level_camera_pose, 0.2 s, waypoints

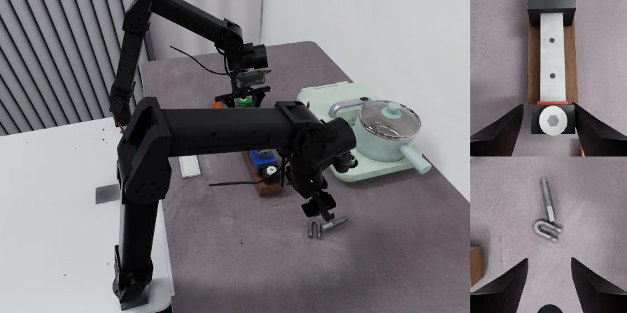R 160 567 412, 25 97 6, 26 -1 -96, 45. L 31 616 769, 17 86 -48, -96 4 -27, 52. Camera 687, -1 71 70, 100 1 0
R540642353525597506526499404045 L508654442517586452404504473052

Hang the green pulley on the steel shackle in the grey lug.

R540642353525597506526499404044 L506654443516586452404502473054
